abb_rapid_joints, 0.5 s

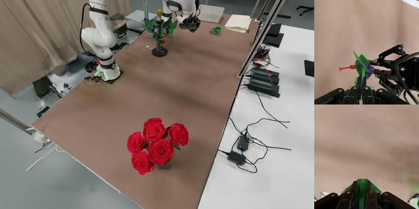R joints -84 -30 112 -104 67 121 80, 495 -14 298, 2 55 -83, -98 -17 -14, 21. L joints 2 2 -46 -112 -17 139 -37, 477 46 378, 17 -46 -87, 5 -88 48, 3. Camera 859 -1159 866, -32 51 -80, 86 50 -3
T_ROB_R: MoveAbsJ [-83.9,-30.4,112.3,-103.6,67.0,121.2,79.9], vmax, fine, tool0;
T_ROB_R: g_MoveTo 21.4;
T_ROB_L: MoveAbsJ [1.9,2.1,-45.9,-111.9,-17.4,138.6,-36.8], vmax, fine, tool0;
T_ROB_L: g_MoveTo 3.5;

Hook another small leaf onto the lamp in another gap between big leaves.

T_ROB_R: MoveAbsJ [-83.7,-29.8,111.6,-103.6,66.1,120.5,80.0], vmax, fine, tool0;
T_ROB_L: MoveAbsJ [1.9,1.9,-45.9,-111.8,-17.5,138.5,-36.7], vmax, fine, tool0;
T_ROB_L: g_MoveTo 0.0;
